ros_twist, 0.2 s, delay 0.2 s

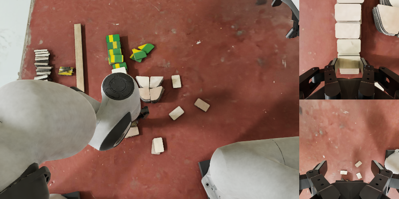R 323 -427 357, -2 0 -100, -100 -1 2, 85. L 237 -4 48, 0 0 -100, 0 -100 0, 44. Camera 6 -21 966, 30 -7 -95, -23 -97 0

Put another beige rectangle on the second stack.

right_twist: {linear: {x: 0.000, y: 0.000, z: 0.000}, angular: {x: 0.00, y: 0.00, z: 0.00}}
right_gripper: {position: 0.085}
left_twist: {linear: {x: 0.001, y: -0.002, z: -0.001}, angular: {x: 0.00, y: 0.00, z: 0.00}}
left_gripper: {position: 0.004}
